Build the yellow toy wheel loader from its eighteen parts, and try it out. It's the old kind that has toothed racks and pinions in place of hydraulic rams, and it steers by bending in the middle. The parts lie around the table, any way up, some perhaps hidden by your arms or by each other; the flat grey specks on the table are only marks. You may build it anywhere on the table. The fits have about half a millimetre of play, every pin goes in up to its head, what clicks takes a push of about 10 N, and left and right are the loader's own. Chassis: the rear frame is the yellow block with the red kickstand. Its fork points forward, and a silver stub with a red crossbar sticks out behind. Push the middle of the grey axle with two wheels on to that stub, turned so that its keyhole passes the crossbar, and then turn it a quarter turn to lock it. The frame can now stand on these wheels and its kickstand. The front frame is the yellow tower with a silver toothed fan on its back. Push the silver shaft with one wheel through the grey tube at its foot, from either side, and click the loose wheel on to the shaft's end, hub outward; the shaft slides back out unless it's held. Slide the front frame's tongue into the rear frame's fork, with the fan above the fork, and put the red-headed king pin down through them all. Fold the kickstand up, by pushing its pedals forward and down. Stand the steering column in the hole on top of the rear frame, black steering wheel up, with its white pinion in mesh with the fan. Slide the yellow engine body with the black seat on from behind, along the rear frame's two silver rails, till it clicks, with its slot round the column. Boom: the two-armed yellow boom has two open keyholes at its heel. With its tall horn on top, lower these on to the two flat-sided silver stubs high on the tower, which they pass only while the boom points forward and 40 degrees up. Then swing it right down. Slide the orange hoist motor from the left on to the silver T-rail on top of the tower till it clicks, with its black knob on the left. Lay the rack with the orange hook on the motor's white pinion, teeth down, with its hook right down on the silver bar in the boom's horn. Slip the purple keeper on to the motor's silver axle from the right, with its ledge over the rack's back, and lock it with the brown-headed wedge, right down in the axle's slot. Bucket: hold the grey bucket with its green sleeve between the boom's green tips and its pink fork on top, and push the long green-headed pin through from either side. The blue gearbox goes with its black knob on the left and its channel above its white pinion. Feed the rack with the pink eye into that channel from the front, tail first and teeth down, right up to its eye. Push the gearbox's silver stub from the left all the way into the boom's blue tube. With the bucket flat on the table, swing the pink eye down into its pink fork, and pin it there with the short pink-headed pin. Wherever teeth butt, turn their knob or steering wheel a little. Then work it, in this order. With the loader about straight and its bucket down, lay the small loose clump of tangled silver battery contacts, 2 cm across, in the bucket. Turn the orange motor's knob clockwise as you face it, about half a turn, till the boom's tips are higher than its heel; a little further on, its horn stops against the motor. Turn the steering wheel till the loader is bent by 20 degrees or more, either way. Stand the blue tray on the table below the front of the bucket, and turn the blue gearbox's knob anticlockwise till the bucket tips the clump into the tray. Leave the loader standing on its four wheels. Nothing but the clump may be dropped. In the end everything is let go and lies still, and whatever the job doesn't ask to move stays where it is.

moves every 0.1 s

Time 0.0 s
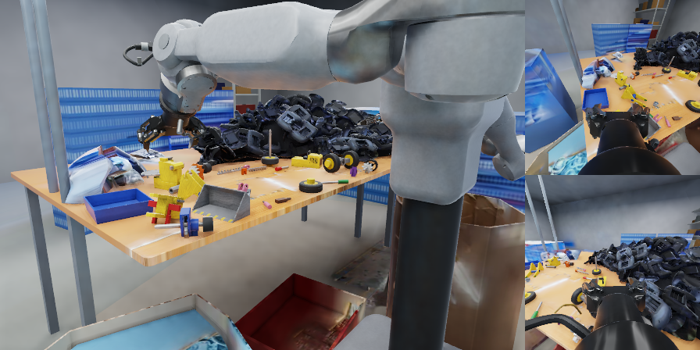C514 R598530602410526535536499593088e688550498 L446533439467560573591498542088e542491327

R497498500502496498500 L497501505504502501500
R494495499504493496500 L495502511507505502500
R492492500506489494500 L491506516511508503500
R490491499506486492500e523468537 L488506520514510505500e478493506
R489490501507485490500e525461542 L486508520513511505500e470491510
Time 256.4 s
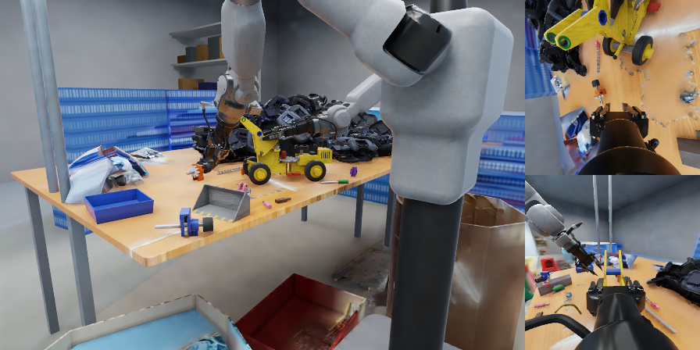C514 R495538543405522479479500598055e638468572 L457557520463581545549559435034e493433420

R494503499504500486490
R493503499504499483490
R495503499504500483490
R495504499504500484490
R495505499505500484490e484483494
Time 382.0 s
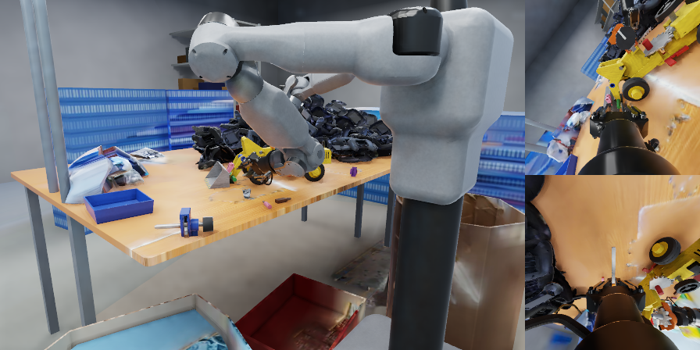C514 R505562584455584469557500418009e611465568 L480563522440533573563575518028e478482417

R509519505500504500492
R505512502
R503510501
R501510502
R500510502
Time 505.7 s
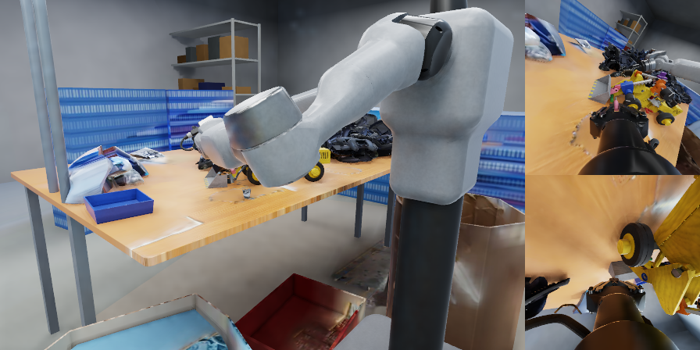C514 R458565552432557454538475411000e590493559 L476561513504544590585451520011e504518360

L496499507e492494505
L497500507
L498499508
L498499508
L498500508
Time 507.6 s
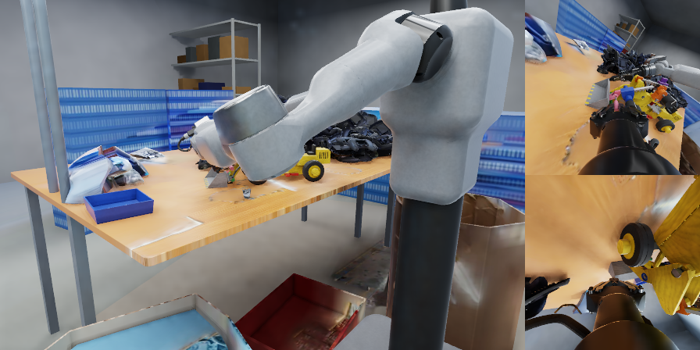C514 R458565552432557454538475411000e590493559 L475560519506541591584448518011e500517365

hold
L502500502
L502500502501500501490
hold
L502500500
L502499501
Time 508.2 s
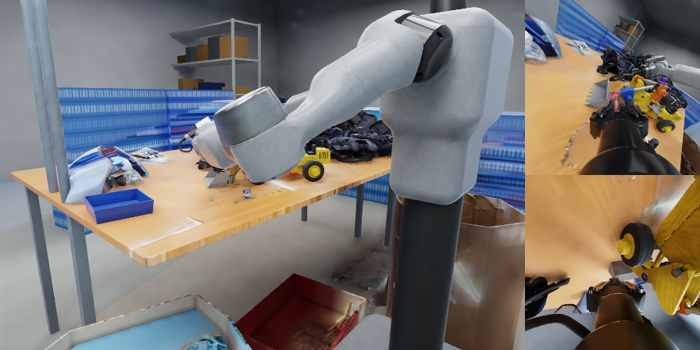C514 R458565552432557454538475411000e590493559 L475560519506540591584449517011e500518365

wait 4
L500500504
L499500507
L497500509
L496501509
R501499495 L496500510e493498509
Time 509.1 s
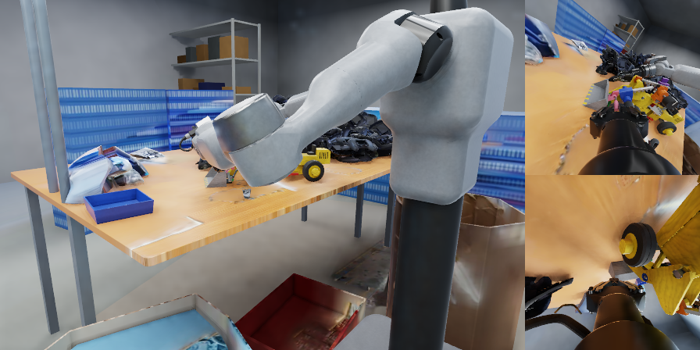C514 R458565555431557456537476410000e590493559 L475560523507541591584449517011e499519368

R501499490 L497498510e492496508
R501499485 L496496509
R501499481498497499500 L495493508
R502499479497497499500 L496491508
R501499477497496500500 L497488508
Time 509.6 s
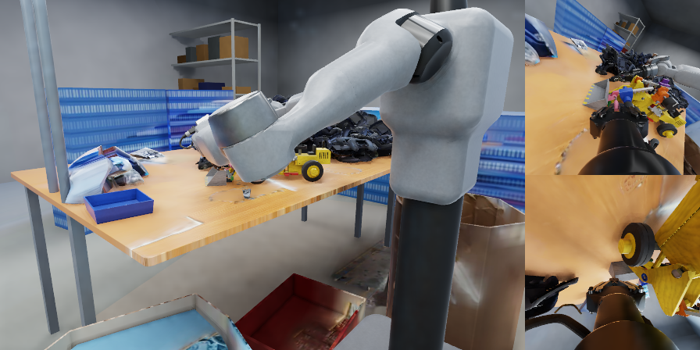C514 R458565557430558459534477409000e591493560 L474560525507542590584449517011e497518371

R501499476497496500500 L497485509
R501499475497495500500 L498481507503499501490e494490502
R501499474497495500500 L498482506504500501490e495490500
R501499474497495500500 L497488504503500501490
R501500475497495500500 L494492503
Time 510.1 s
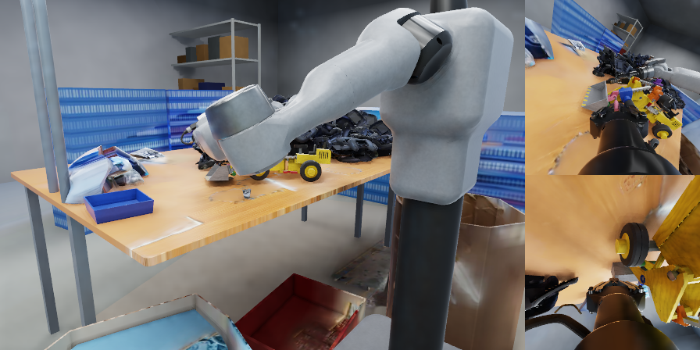C514 R458565557430558459534477409000e591493560 L476556527508541591584448516011e496516371

R501500476497496500500 L493494502
R501500476497496500500 L493494502
R501500476497495500500 L493494503
R501500476497495500500 L493493503
R501500476497495499500 L493493503
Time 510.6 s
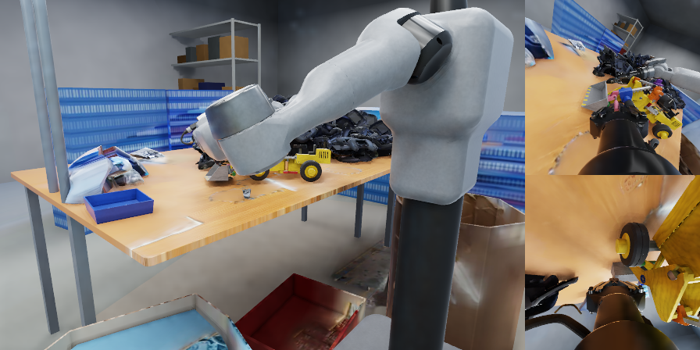C514 R458565557429558459535478409000e592493560 L476556527508541591584448516011e496516371

R501500476497496499500 L493494503
R501500476497496500500 L493494503
R501500476497495500500 L493493503
R501500476497495500500 L493493503
R501500476497496499500 L493493503
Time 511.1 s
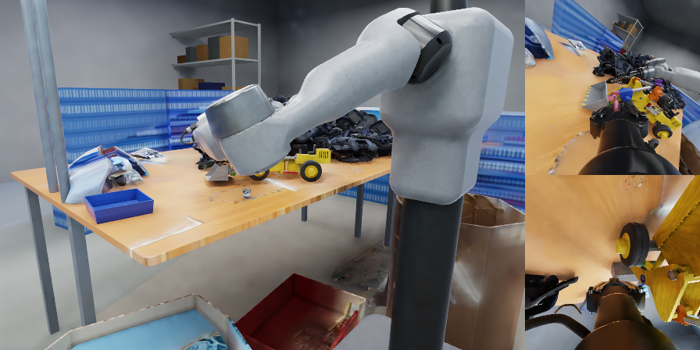C514 R458564557429558459534478409000e592493560 L476556527508541591584448516011e496516371

R501501476497496499500 L493494503
R501500476497495500500 L493494503
R501500476497495500500 L493493503
R501500476497495500500 L493493503
R501501476497496499500 L493493503
R501501476497496499500 L493494503
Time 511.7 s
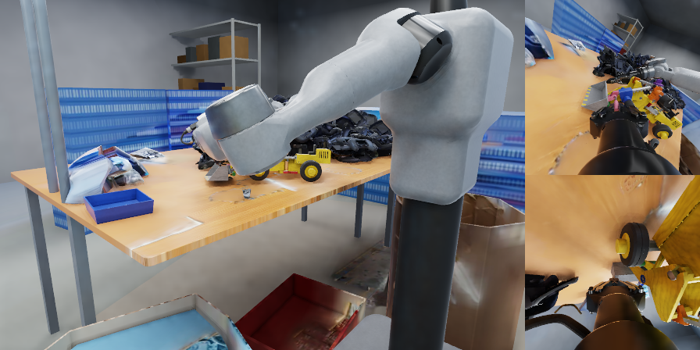C514 R458565557429558459534478409000e592492560 L476556527508541591584448516011e496516371

R500500478497495500500 L494494501
R500500480497495500500 L494494499
R500501480497496499500 L495496497
R501501482497497499500 L495498497
R501501484497497500500 L496498497
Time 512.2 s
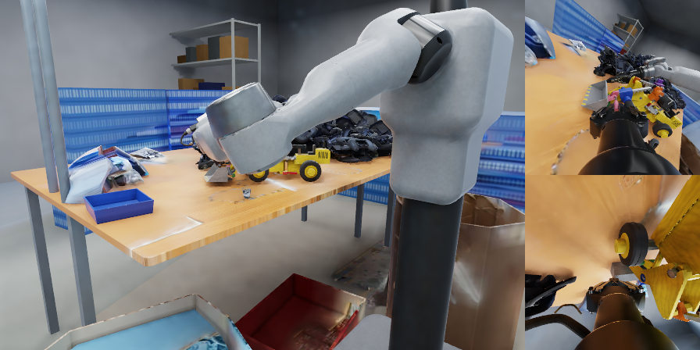C514 R458564556430557458536477409000e591493560 L476557525508541591584448516011e496516370

R501502485498497500500 L496499496e498491496
R501502486498497499500 L497499496e498490496
R501501487498497499500 L498499497
R501501489 L498498497
R501501490 L498500496
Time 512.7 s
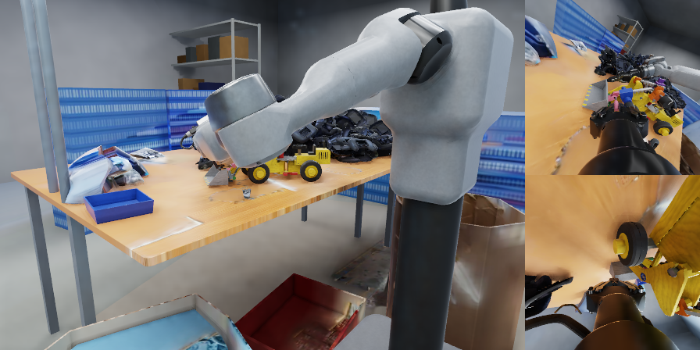C514 R458564554431557456537476410000e590493559 L476559523507540591584448516011e496513368

R501501491 L498500495
R501502493 L499500495
R501502494 L500500495
R501501496 L500500494
R501501498 L500500496
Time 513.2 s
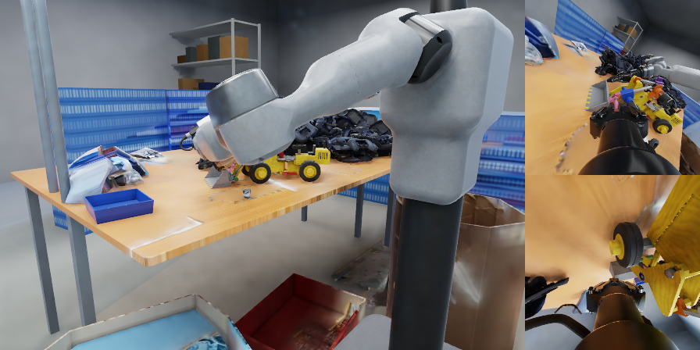C514 R458564552432557454539475411000e590493559 L476559521507539592584449516011e497512366

L500500498
hold
hold
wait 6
L501500497
L503500495500499500490
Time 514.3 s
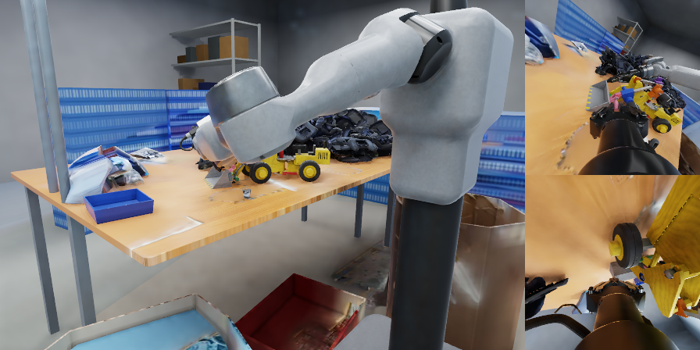C514 R458565551432557454539474411000e590493559 L476559520506539592584448516011e497511365

L504501497499496500490
L506502501498494500490
L508501503499493499490
L508500503499493499490
L507501503499495500490
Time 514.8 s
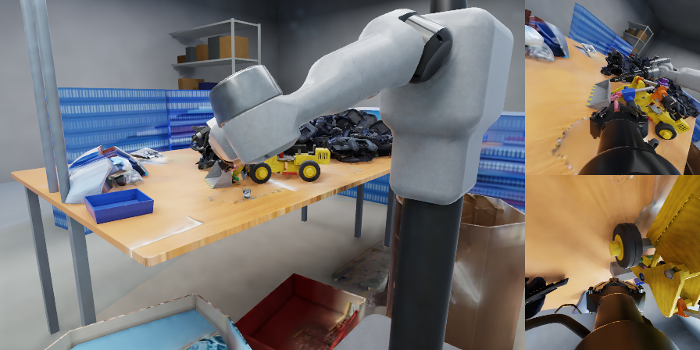C514 R458565551432557454539474411000e590493559 L477559520495542591581449528011e498511363

L506500505499496500490
L504501504
L504499503
hold
hold
L500501501501501500490
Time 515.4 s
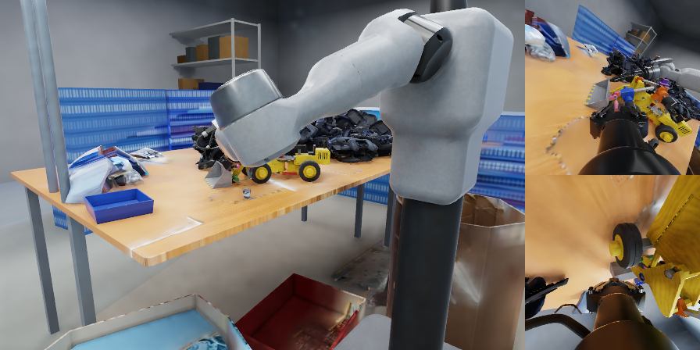C514 R458565551432557454539474411000e590493559 L479559521493542591580449530011e498512364

L499502501503502500490
L497503501
L497505501
L499503502
L498502502
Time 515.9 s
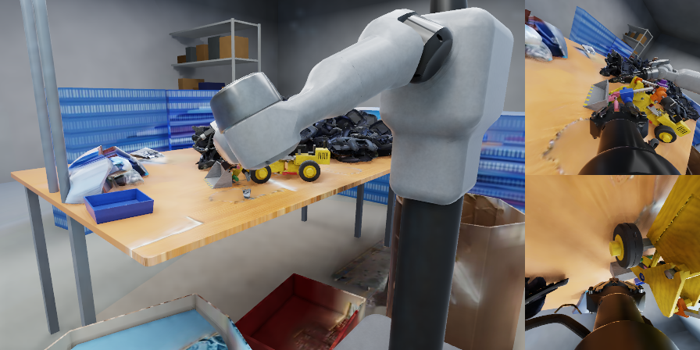C514 R458565552432557454539475411000e590493559 L478559522495539592581448527011e498513364

L497502503
L497502504
R500500498 L500500500
R500499496 L500500500
R500499496
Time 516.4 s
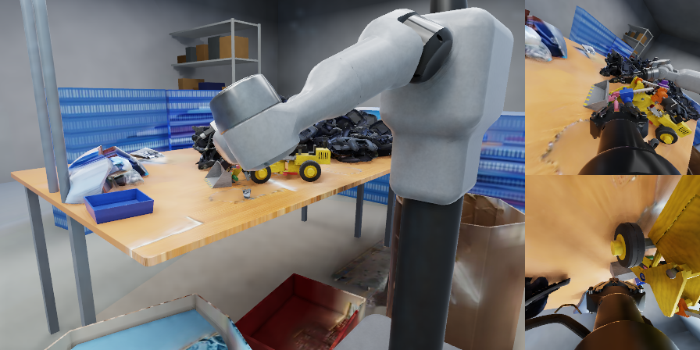C514 R458565553432557455538475411000e590493559 L478559523495540592581448527011e498513365

R500500497
R500500497
R500500497 L500501499
R500500497 L500501498
R500499497 L499502498
R500500497 L498503498
R500500497 L498503498
R500500497 L498503498
R500500498 L498503498
